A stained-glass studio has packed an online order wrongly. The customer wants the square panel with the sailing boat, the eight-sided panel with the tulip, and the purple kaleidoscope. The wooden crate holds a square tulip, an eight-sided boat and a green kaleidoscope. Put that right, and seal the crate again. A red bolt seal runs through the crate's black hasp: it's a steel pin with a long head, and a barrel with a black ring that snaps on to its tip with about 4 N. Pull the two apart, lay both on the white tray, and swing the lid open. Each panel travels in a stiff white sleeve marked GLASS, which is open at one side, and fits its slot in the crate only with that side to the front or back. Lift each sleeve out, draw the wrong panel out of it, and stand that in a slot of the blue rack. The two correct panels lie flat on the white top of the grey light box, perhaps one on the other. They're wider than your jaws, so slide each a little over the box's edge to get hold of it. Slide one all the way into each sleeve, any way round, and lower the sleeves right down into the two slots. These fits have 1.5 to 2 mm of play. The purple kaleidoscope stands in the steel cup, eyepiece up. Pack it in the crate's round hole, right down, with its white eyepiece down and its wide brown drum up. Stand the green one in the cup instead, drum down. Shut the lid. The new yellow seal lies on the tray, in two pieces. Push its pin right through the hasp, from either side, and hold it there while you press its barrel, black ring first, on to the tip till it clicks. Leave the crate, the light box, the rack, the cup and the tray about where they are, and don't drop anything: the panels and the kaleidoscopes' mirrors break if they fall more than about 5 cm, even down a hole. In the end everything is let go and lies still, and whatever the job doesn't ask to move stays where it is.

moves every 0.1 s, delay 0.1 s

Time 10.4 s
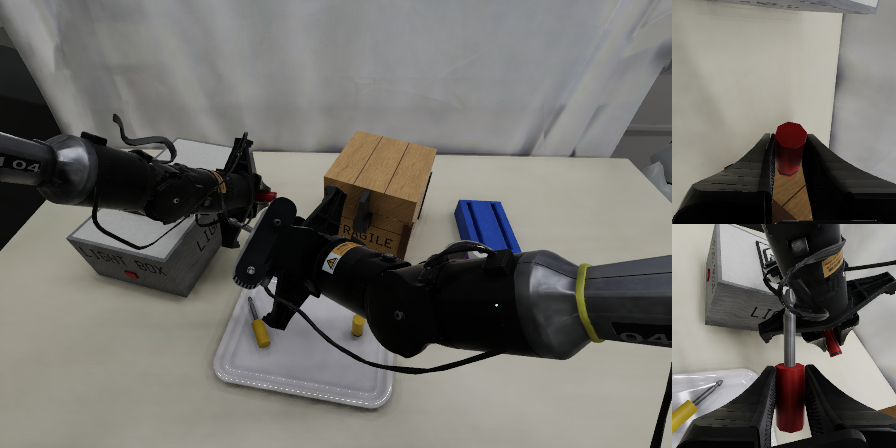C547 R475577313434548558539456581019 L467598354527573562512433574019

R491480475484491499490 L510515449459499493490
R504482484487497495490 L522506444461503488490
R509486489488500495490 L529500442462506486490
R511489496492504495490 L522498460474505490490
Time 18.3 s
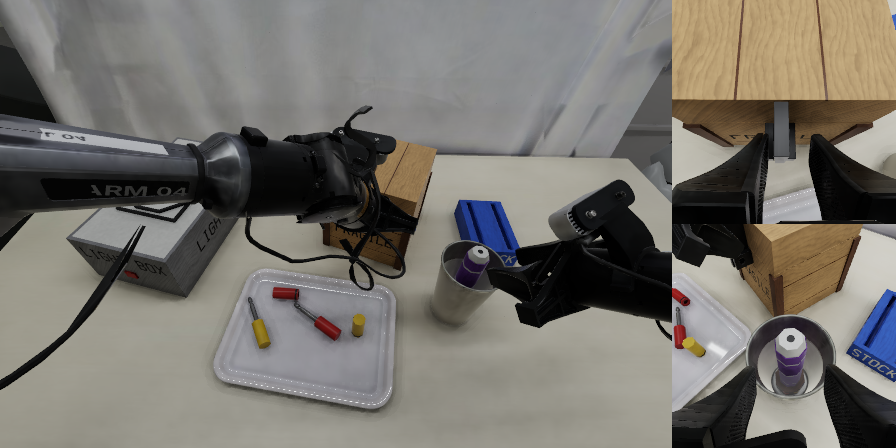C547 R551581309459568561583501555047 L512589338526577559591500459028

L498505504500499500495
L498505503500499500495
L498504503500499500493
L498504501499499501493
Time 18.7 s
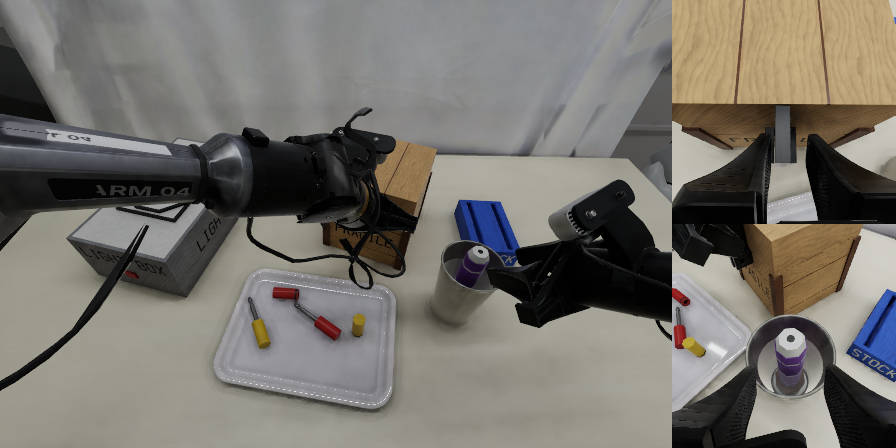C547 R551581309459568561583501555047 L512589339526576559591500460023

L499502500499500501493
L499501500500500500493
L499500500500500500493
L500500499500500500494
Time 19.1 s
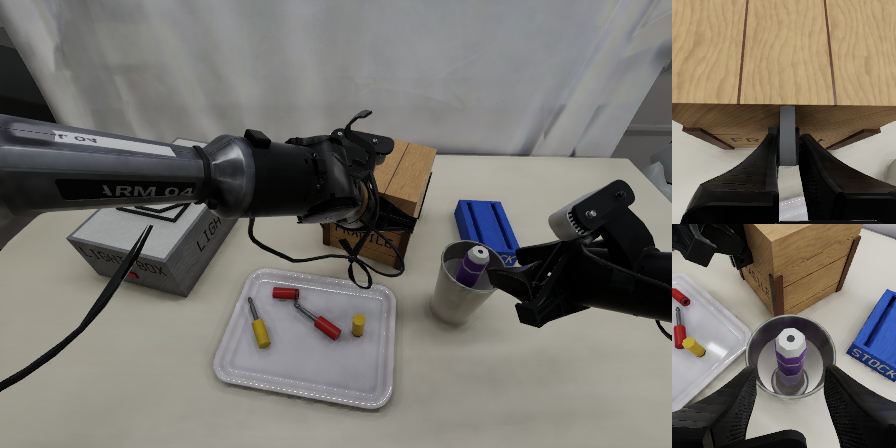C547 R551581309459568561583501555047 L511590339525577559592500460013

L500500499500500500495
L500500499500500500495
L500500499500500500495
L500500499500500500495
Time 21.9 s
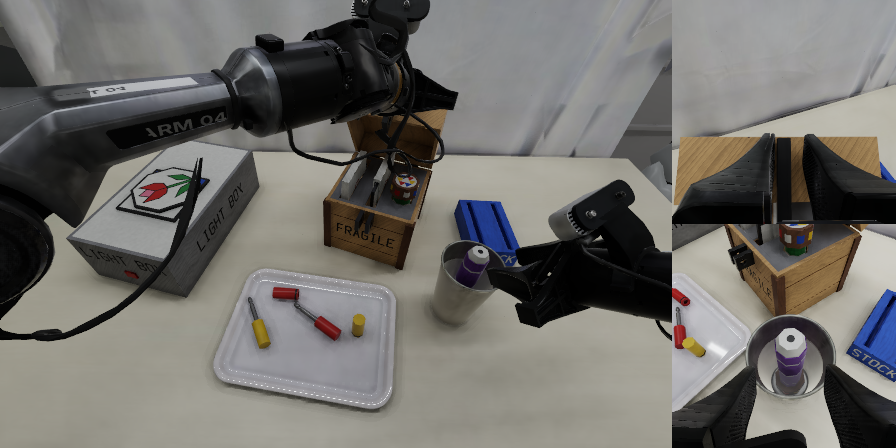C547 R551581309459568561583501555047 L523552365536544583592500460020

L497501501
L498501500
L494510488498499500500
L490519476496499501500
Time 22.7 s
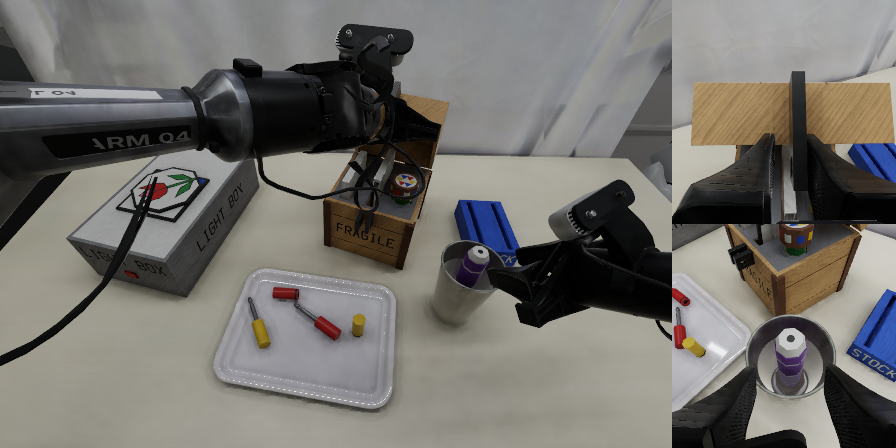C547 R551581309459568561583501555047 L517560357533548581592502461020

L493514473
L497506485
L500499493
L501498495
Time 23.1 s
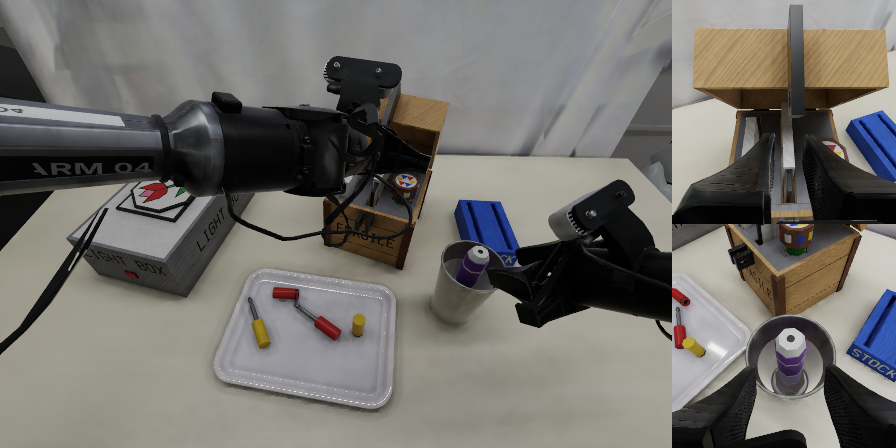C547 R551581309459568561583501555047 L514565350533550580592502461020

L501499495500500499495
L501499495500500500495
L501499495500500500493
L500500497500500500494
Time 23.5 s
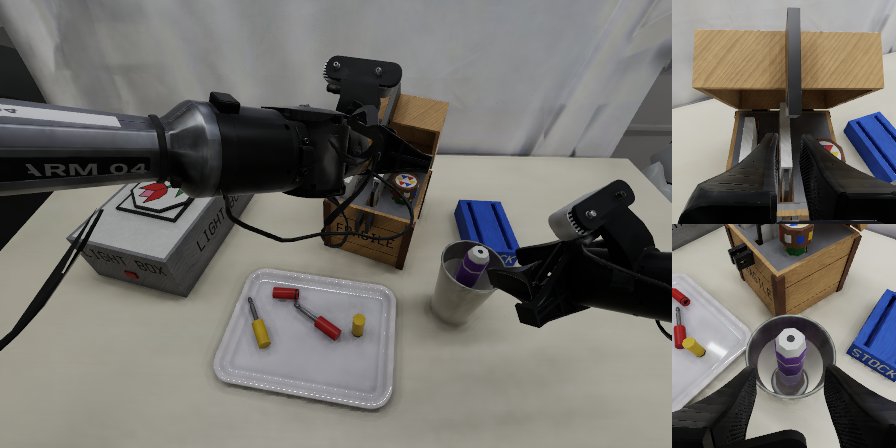C547 R551581309459568561583501555047 L515564349534549580592501460015

L499501499499500500495
L498501500500499500495
L499500501500500501495
L499500501500500500495
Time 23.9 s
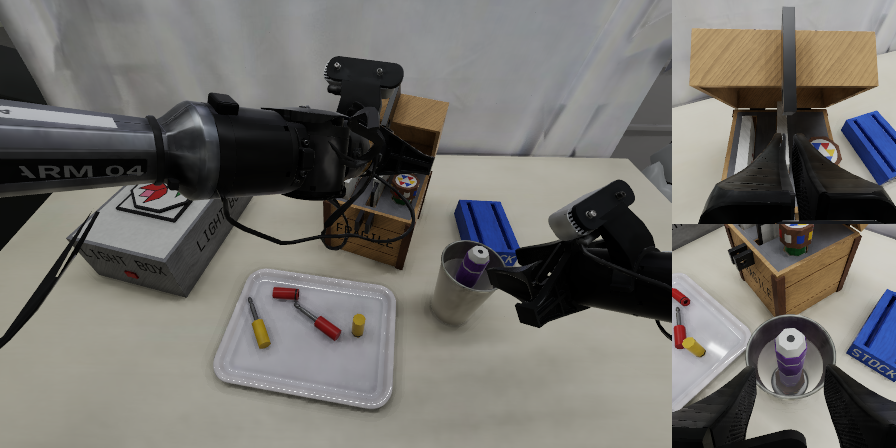C547 R551581309459568561583501555047 L515565348534550580592501460000

hold
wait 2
L503491510502500499506
L506482519505499498500
L511476528507500497500
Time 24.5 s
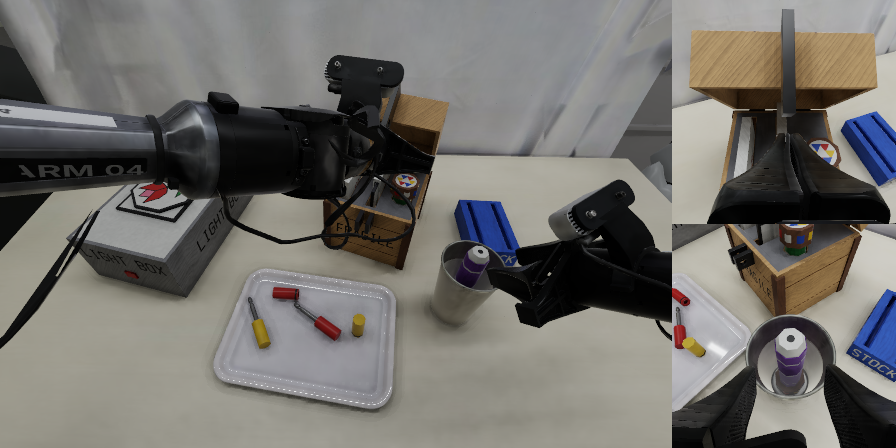C547 R551581309459568561583501555047 L516563349535548580592500460000

L512477532508500497500
L512479535508500497500
L513481536508500497500
L514484537509500497500
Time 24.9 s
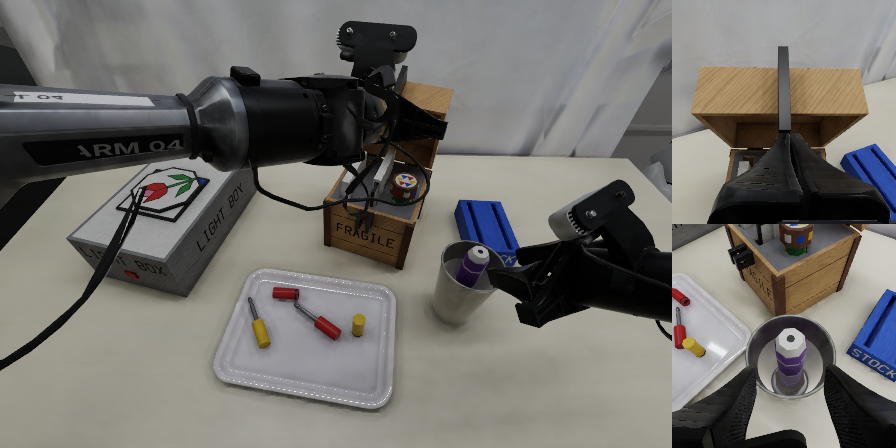C547 R551581309459568561583501555047 L520556358536540584592500460000

L514487537508500497500
L514490537508500497500
L514492536508501498500
L512496530506501498500
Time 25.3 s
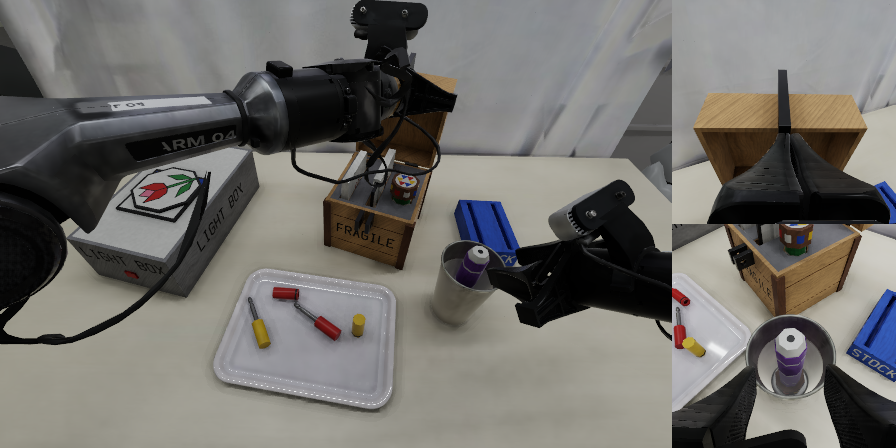C547 R551581309459568561583501555047 L525552370537532587592500461000

L510498526505501498500
L507499516503501499500
L504500509
L502501504
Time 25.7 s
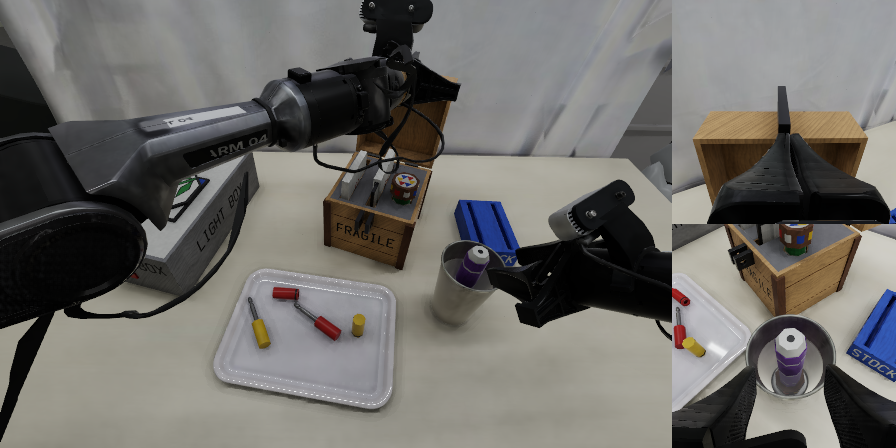C547 R551581309459568561583501555047 L527551377537527589592501461000

L502501503
L502501503
L501501503
hold
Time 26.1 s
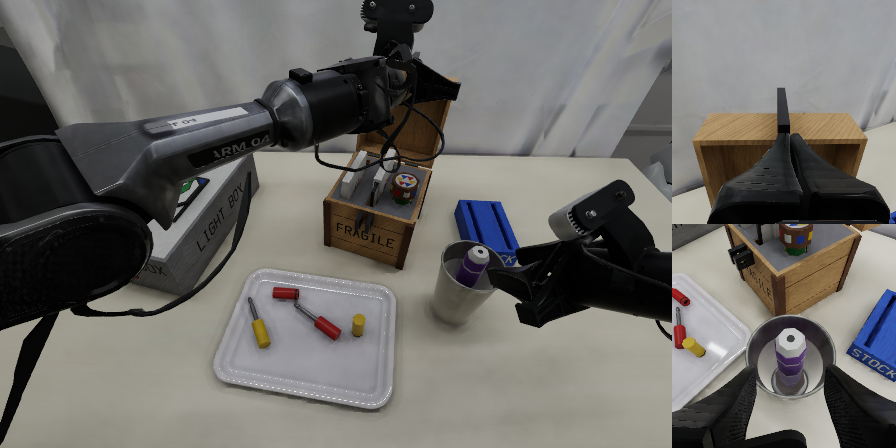C547 R551581309459568561583501555047 L528551377538526589592501461000

hold
hold
hold
L494500483499499500490
L488499467498498500500
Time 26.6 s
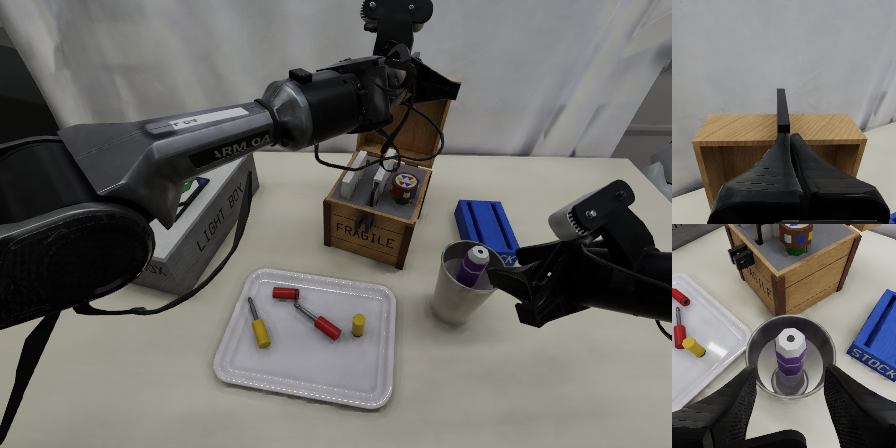C547 R551581309459568561583501555047 L527551377538527589592501460000

L492513459494496499522
L502522456492494499522
L508535456490492500537
L508545457489490502524
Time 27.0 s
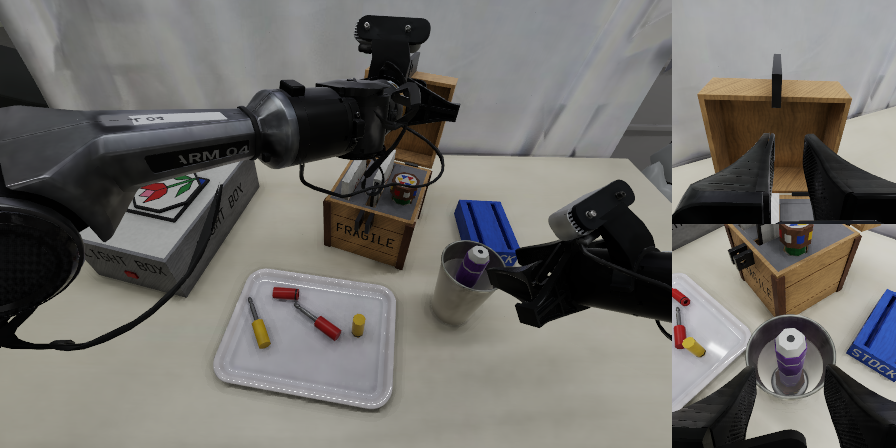C547 R551581309459568561583501555047 L526557366535533588593499463026

L504547457489489503526
L501548456489488503516
L497550454489487504508
L494549453490487505500
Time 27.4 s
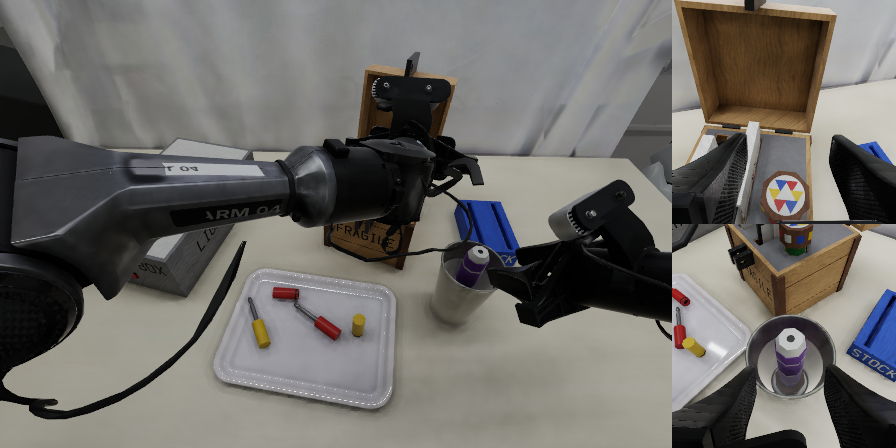C547 R551581309459568561583501555047 L529570352526543586596498472057

L493533467494490505500
L493518482497494503500
L493506494499496502500
L494502498500497501500
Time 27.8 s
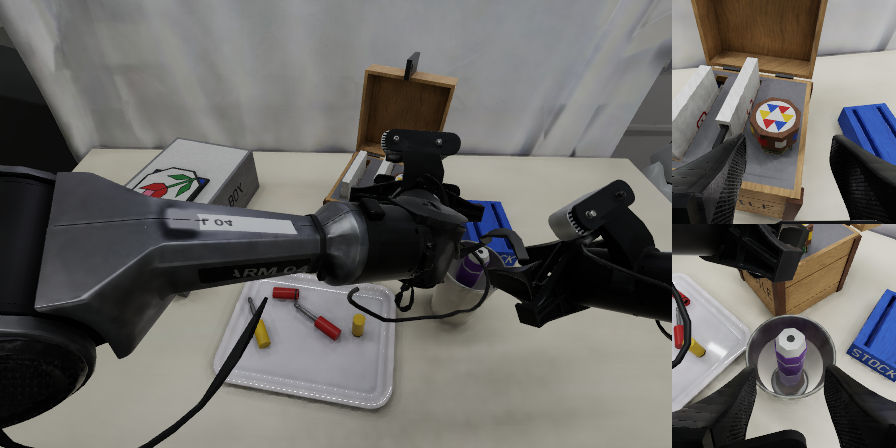C547 R551581309459568561583501555047 L529580342518550585598500479058

L493501499500497501500
L493501499501497501500
L494501500
L497500499
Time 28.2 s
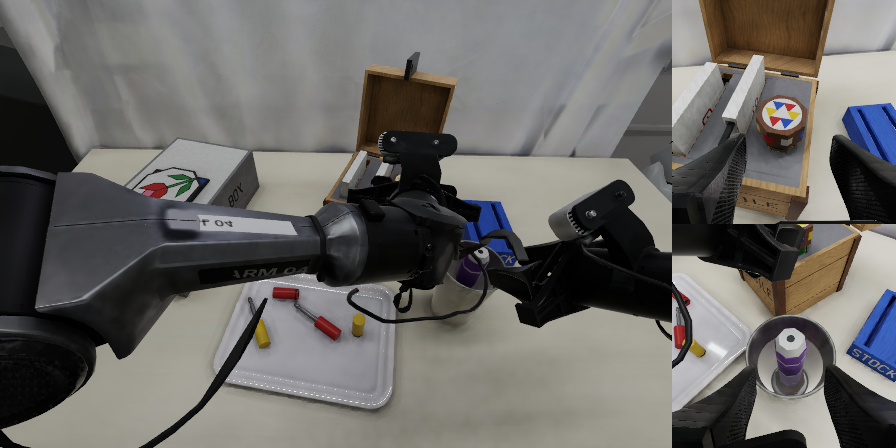C547 R551581309459568561583501555047 L527581342515551585598500482058

L500498499
hold
L501499499
hold
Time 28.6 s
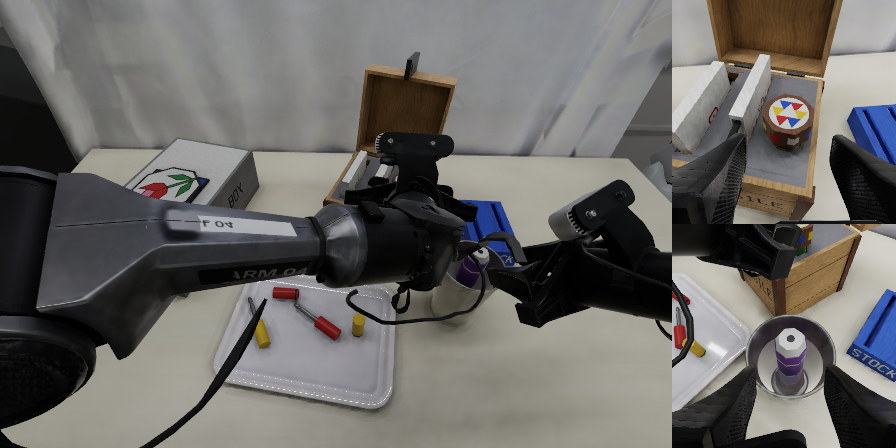C547 R551581309459568561583501555047 L526581342514550585599501483058

hold
L501499499
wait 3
R496507507 L502504510
R491514514 L504509519
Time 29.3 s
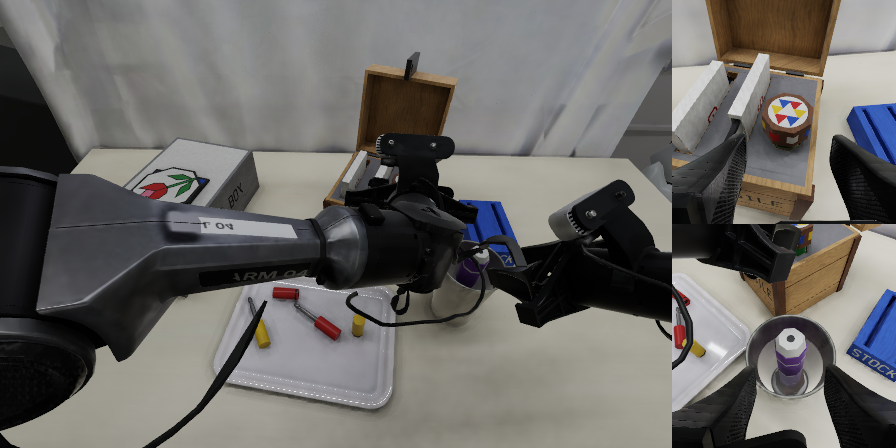C547 R551581309459568561584501555047 L527581342515550585598501483058

R489519519 L506512526
R488522520 L506515530
R490520517 L505514527
R491516514 L504512521
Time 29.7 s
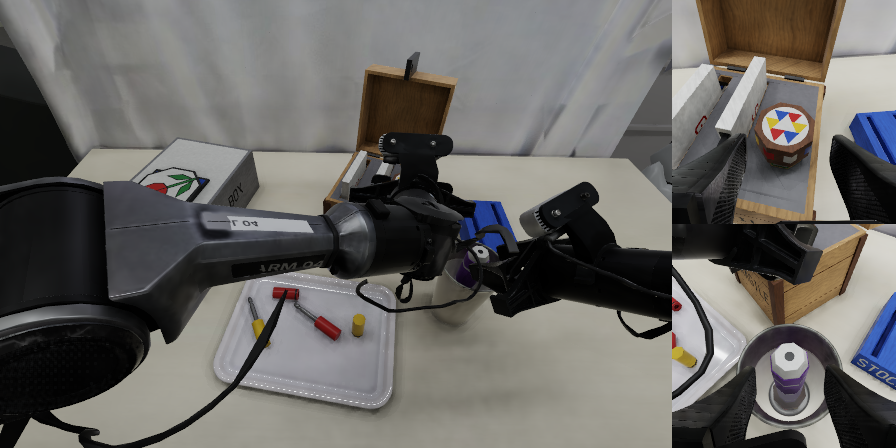C547 R548586315459567562584501554047 L528584348514549586599500483058

R494511509 L504509514
R496508504 L503506509
R497505501 L503504506
R498504500 L502503504
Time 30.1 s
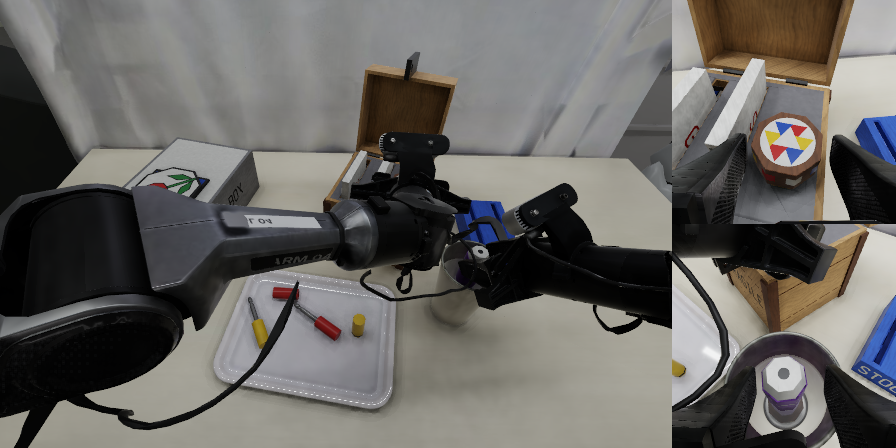C547 R547588318460567563584500553047 L529586352514549586599501483058

R498504499499499500460 L502503504499501499460
R498504499499499500460 L501503504499501499460
R498503499499500500466 L501503504499501499460
R498503499499500500472 L501503504499500500460
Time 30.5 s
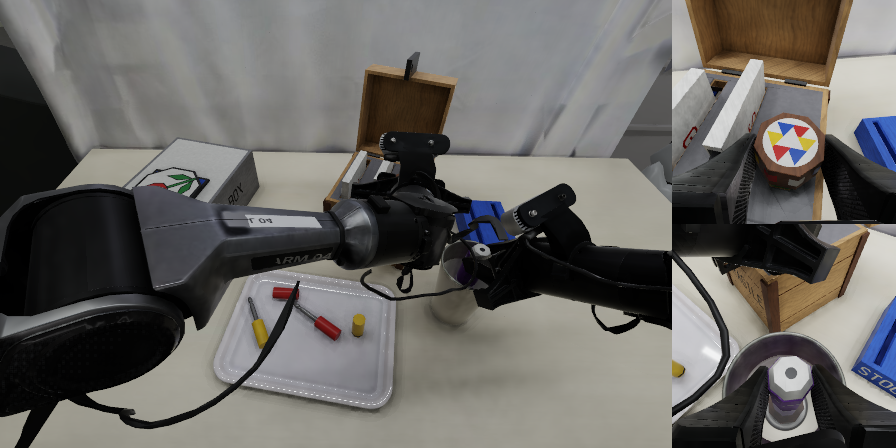C547 R547589318460567563584500554029 L529586352515549586598501483044

R499503499499500500472 L500503503499500500460
R499502499499500500472 L500502502
R500495498 L500494502
R500487497 L500485502
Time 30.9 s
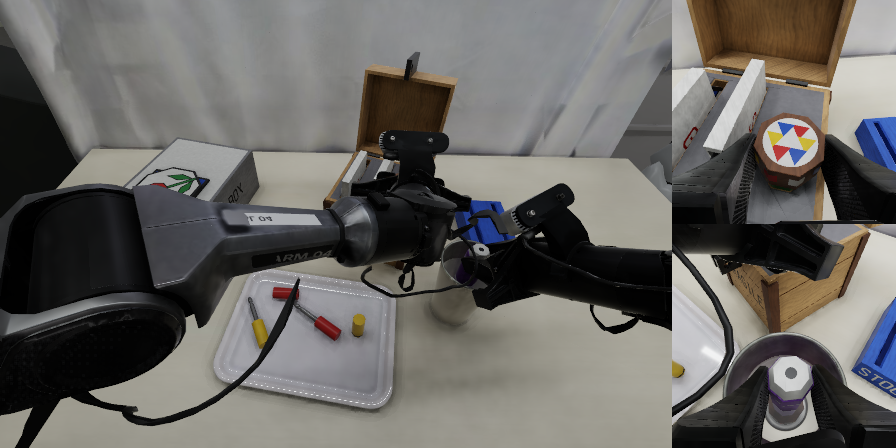C547 R546589318460567563584500554029 L529586352514550585599500483044

R500474496 L500470501
R500462496 L499456500
R499445497 L499442500
R499435497 L499428499503500498490
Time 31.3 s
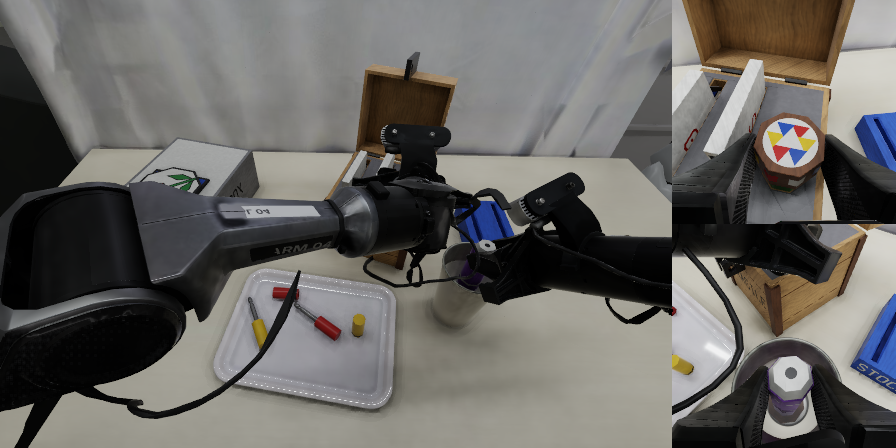C547 R547583317461569561585501553029 L529585353514554583598502482044

R501430496 L498417499505500498490
R502430494 L498418498504500498490
R501434495501501501490 L494430496501500498490
R501438496501502503490 L491442493498499497490
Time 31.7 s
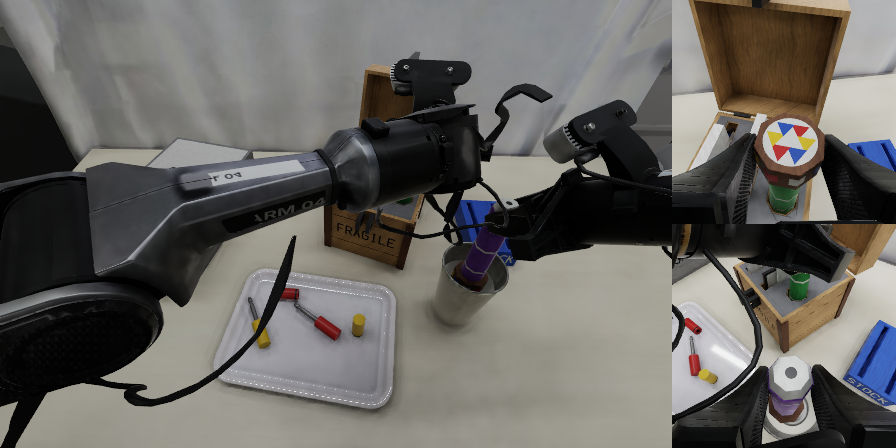C547 R546561316459569559584503555029 L530562354514552584598501483045

R498456503497508511490 L479467485489497494490
R495473508493512519490 L466490479480494493490
R495488515489517525490 L456507470474491490490
R494496520487520530490 L451517463470489490490
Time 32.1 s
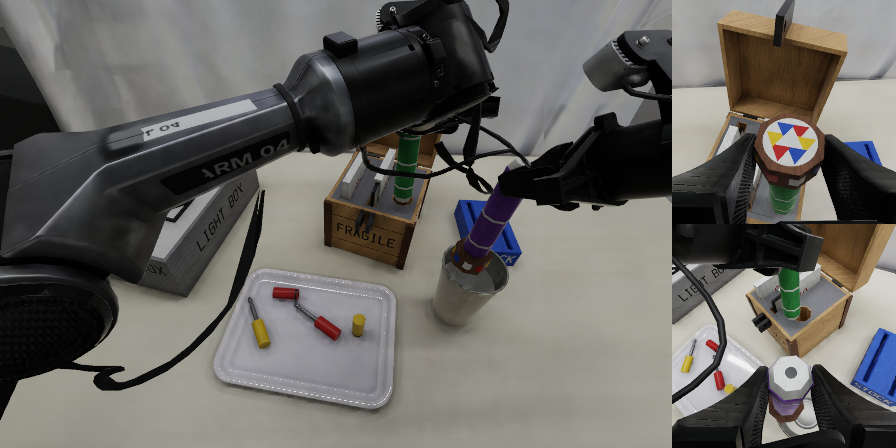C547 R544553317455567558586516548029 L524555350515561578599493487044

R494498523486522532490 L452520454469488489490
R496498525486523532490 L455520448469487487490
R500500526486525532490 L460521444469486486490
R502502527485525532490 L464523442469485486490
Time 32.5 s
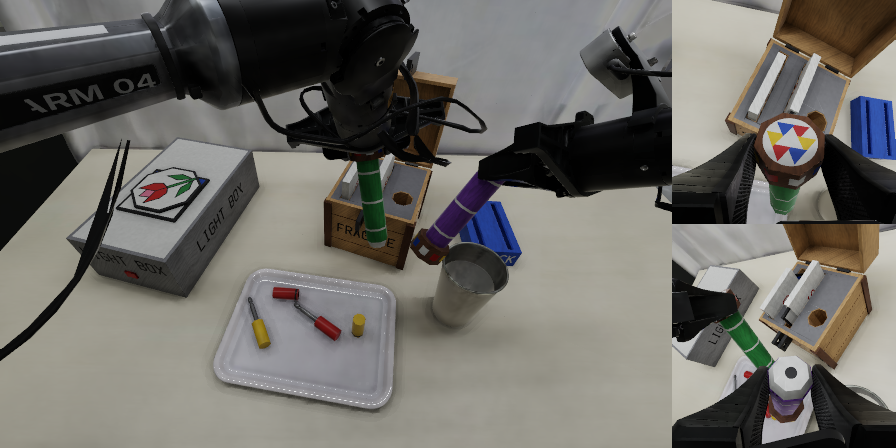C547 R542555323446562557583552522029 L508561337514582555598480504044

R505503527484526531490 L470527443469484486490
R507503527484526531490 L474531444470484486490
R509504527484526531490 L479535448470482486490
R511505526484526531490 L484537452471481485490
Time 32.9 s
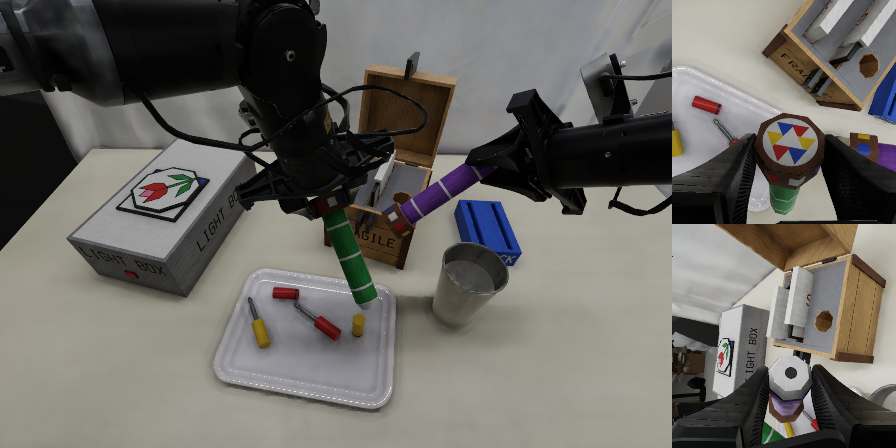C547 R542558331443555560562577488029 L497571321518594528592473530044

R513506526483527531490 L490539457472479485490
R515508526483527531490 L494541460473477485490
R517509525483528531490 L496542465474473486490
R519511525483528531490 L496543470475470486490
